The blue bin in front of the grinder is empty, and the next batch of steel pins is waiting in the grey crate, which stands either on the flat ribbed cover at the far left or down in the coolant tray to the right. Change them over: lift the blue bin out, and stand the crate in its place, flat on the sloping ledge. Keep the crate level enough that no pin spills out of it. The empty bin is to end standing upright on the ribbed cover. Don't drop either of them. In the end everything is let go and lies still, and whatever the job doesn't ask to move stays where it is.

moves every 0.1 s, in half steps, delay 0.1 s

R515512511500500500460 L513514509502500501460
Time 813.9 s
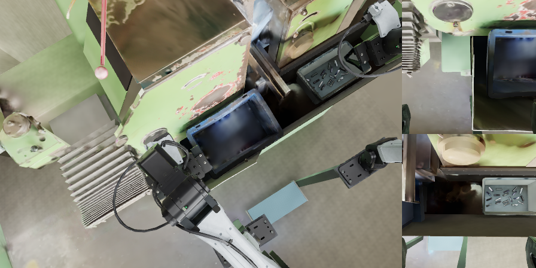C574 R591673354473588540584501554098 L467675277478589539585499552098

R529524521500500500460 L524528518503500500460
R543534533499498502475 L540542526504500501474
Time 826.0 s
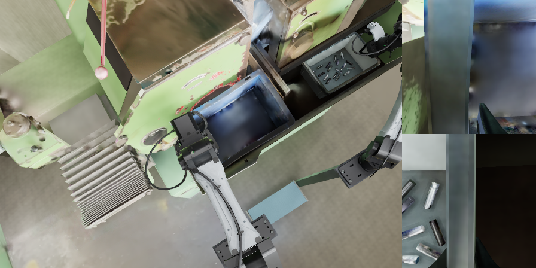C574 R649785417466590527584516552012 L477707298489595531585493552015

L500506500
L500506500
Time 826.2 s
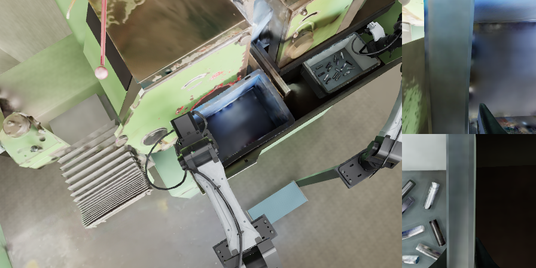C574 R649785417466590527584516552012 L477707298489594531585493552015

L500506500
hold
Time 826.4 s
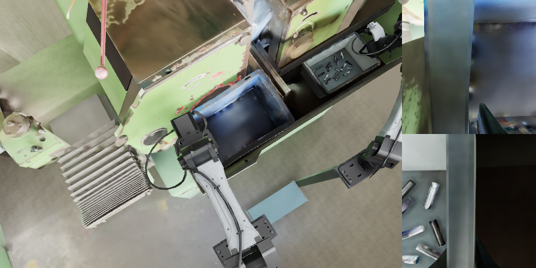C574 R649785417466590527584516552012 L477707298489595530585493552015

hold
hold
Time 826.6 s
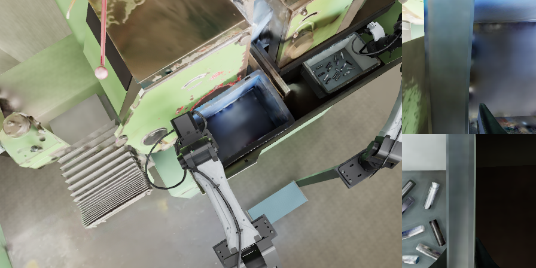C574 R649785417466590527584516552012 L477708298489595530585493552015

hold
R494490481503498500490 L504480495503500502490
R485478462505496496490 L505458489505498504490
R473446441 L510420483510498507490
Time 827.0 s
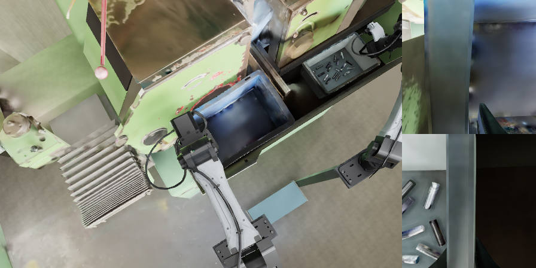C574 R649784416467590530584513552012 L478707297490595528585493552015

R466420434502496497490 L511388481516496512490
R464398444 L512364477520494517490
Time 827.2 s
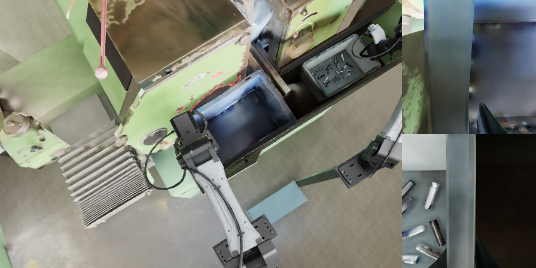C574 R647780411467590529584514552012 L478703295490596528585494553015

R464388454 L516354474522494518490
R469390451 L514368456522490518490
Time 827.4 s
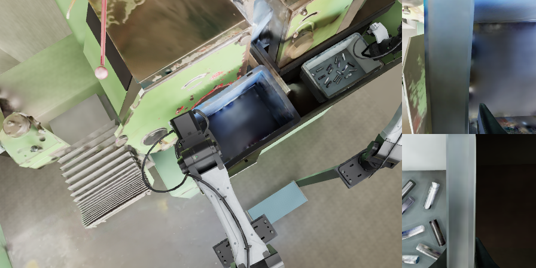C574 R645770408468590531584511554012 L479692293487594531584494554015

R472398440 L510382441522484518490
R476420438493500503490 L505414425517478517490
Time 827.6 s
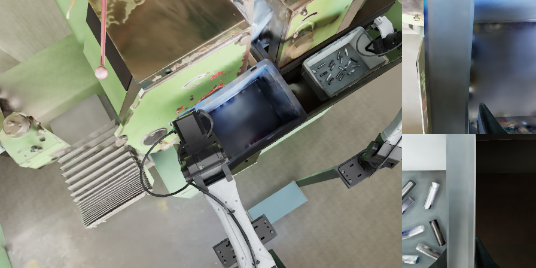C574 R643758406469589533583509555012 L481682290483592535583494555015

R476436444493500503490 L500436418516474516490
R478446452493500503490 L495456418513470517490
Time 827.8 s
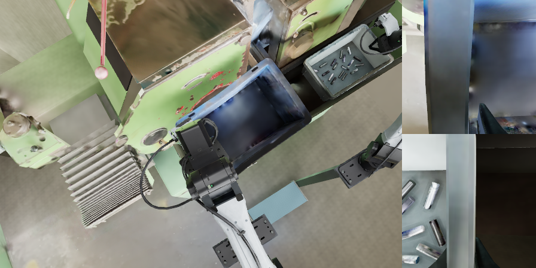C574 R641747401469589533583509555012 L483674283478589539581494559015

R475448455493500503490 L487468415511468515490
R472444460493500503490 L480478412508464513490
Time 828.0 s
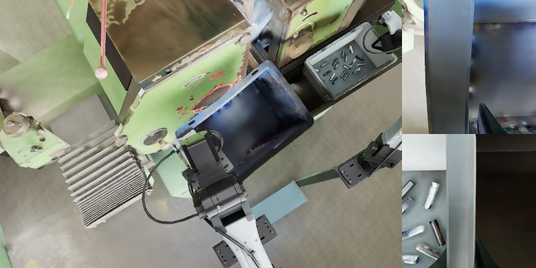C574 R640742399468589533583509555012 L483671279474588541578494562015

R472444463493500503490 L478488408505464511490
R470444466493502503490 L471500410501464508490
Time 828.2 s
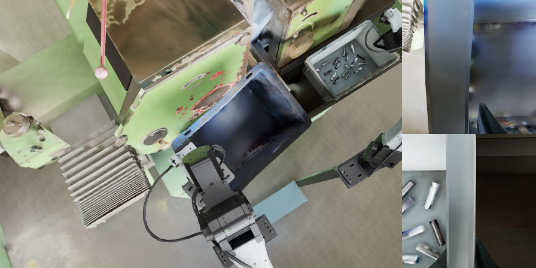C574 R638735396468589533583509555012 L482668272469585542573494568015

R474442471494502501490 L464504413500464507490
R475440477 L462506416498466506490
